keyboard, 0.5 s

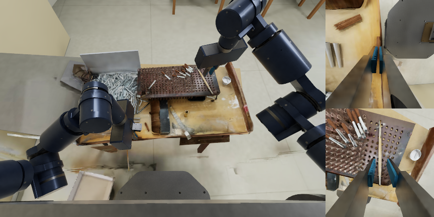R 194 497 462, -7 98 19, 95 1 30, 22. L -114 615 219, 17 98 -2, 2 -3 -100, 4. Base. Head 0 60. Camera 629, 0 87 50, 100 0 0

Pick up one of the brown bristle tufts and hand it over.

R> a1 r4 x1 L> x4
